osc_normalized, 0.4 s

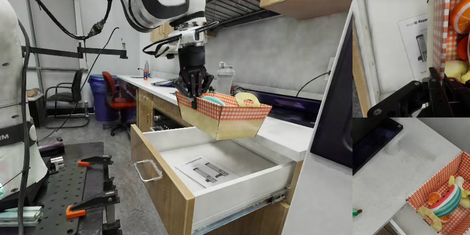R 468 -9 290, 18 -1 -98, 98 5 17, 6. Camera 213 -466 396, 38 88 -28, 93 -38 6

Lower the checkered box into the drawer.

[-0.040, -0.002, -0.294, 0.000, -0.006, 0.014, 1.00]
